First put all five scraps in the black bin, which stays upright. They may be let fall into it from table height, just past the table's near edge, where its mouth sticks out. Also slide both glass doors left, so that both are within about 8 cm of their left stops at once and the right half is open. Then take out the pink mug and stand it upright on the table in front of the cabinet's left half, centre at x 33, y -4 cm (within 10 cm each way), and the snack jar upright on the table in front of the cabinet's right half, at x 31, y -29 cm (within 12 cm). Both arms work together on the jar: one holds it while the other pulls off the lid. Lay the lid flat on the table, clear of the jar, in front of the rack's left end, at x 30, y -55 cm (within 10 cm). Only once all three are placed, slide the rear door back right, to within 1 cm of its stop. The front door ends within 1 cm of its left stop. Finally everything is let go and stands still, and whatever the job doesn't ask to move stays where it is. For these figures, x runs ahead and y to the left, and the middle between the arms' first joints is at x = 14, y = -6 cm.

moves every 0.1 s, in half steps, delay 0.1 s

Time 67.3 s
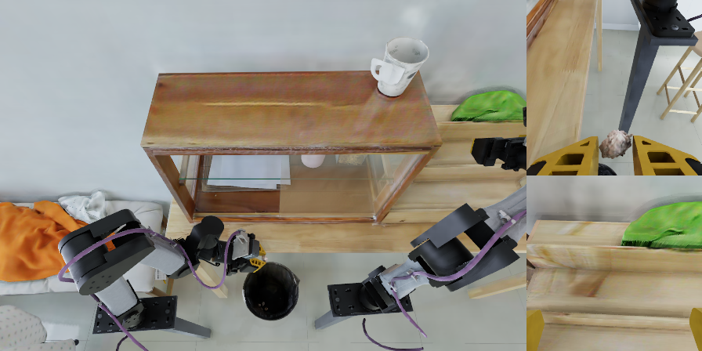C560 R628646357495554584600500506093 L495716306591541494497493400026

L502478530504488491514
L498460557507476484494
R502500500 L495438605512458477485
R502502500498502500500 L492424644513446471488
R487510486495510505491 L507430670515444473492
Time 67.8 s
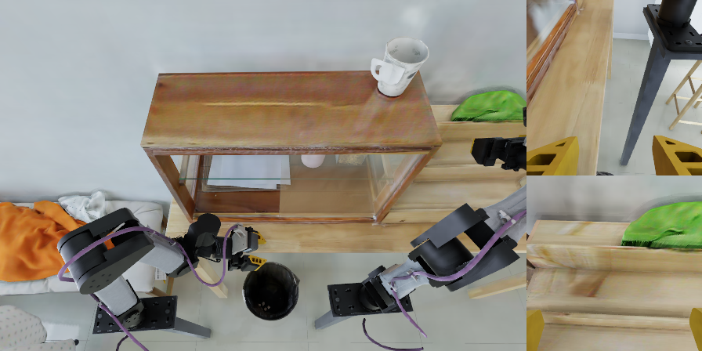C560 R628646357495554584600500506093 L495712313593535504506495400041

R474518472490518510491 L527438678516450475500
R441530444484530513476 L555458640511466484500
R417528426484538513480 L565474598506478491500
R394532414485542509468 L561480552505488495500
R390536415489542506478 L556486526504494497500
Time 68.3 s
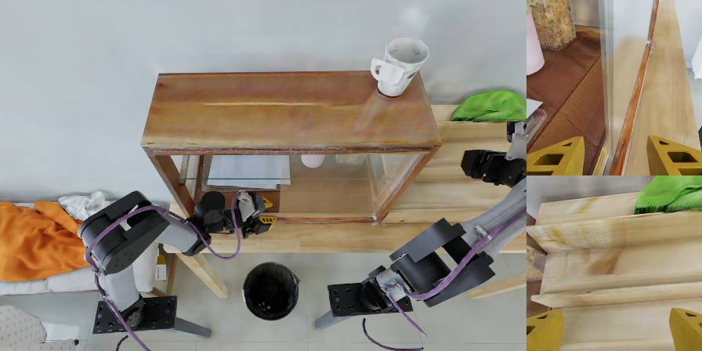C560 R618652348500561579599509493061 L503705338594524526527500404037

R396548422494538503468 L535492514500496500463
R403558429496536503478 L519498515500494500463
R412564441502528498472 L507498517498494500486
R416566453505520493483 L510496508500498500492
R422572472510506490487 L485494509500494498492
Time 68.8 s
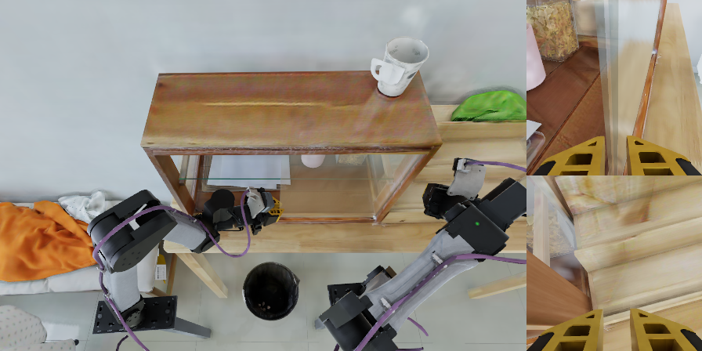C560 R592663332513563577597509477008 L508703340593522528528501404010

R424574488514494487500 L461492511502490498492
R428576509516478487500 L431492511502484498492
R431574525518470487500 L401492506502480498491
R440562538520468486500 L385494507500476500491
R445552545522468488500 L385494505500476502491
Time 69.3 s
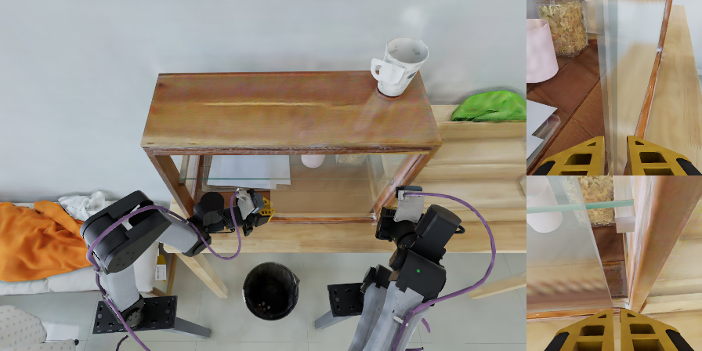C560 R570682330499558581600505498000 L500703340592521533533501406010

R467520553527482491500 L401496506498478502491
R484496556527490493500 L414500508496480503490
R496478564530498496500 L444500506498486502520
R498478567530498498500 L464500505498490502520
R492490554522500500500 L453496509498484502516
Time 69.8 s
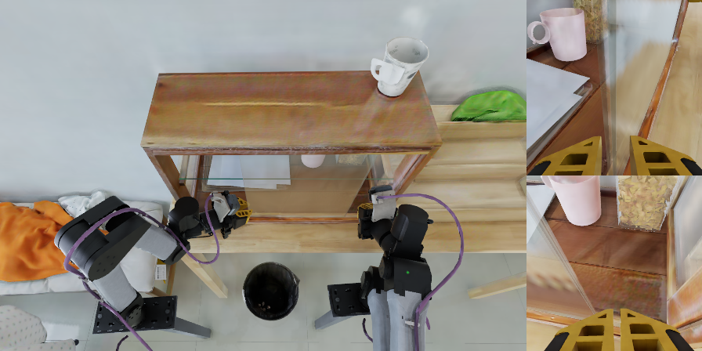C560 R560690337483552584598502518000 L485704339589522540541501409021

R485492541518502501500 L434484516500476500500
R477482531518504501500 L420478509500458500500
R474480525518506501500 L420474499500444502500
R454474525523500504500 L441476491498440502500
R436466526528494507500 L459478487499442504500
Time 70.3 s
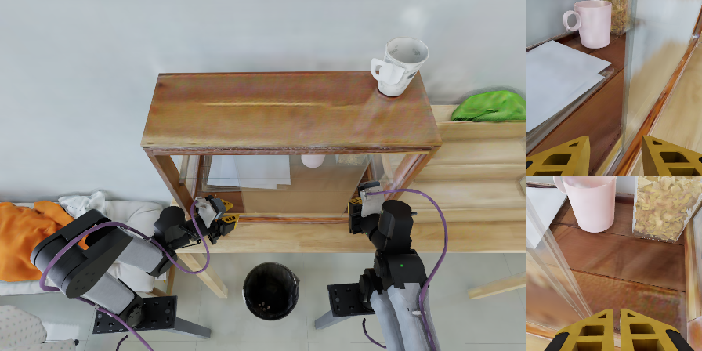C560 R554692341480550584597501523000 L475702337581524554556500417030

R422462527530490511500 L473484495499442504500
R413458526529488515500 L472490501497442507500
R406460522527484515500 L475490509499440506493
R404462518525480516500 L479484516501438504493
R419466513523482516500 L490472522502434502489
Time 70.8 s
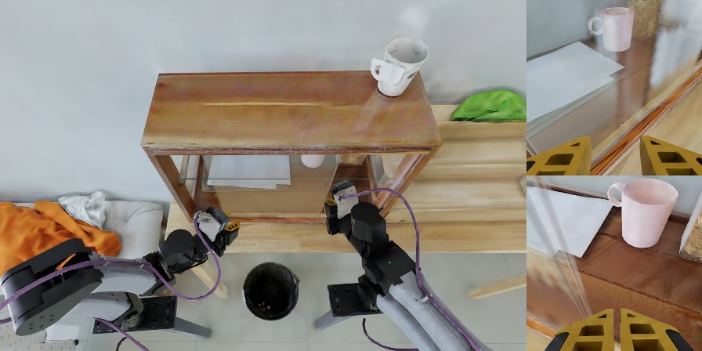C560 R536692342467544583593499538000 L475699331566525571573502432026

R433470512519486517500 L500454531506432499493
R449476510515490514500 L506450531508430499489
R454482506510490510500 L505460528507428503492
R468484504508494509500 L516466519503436504493
R480484504508496509500 L527460515505446503500
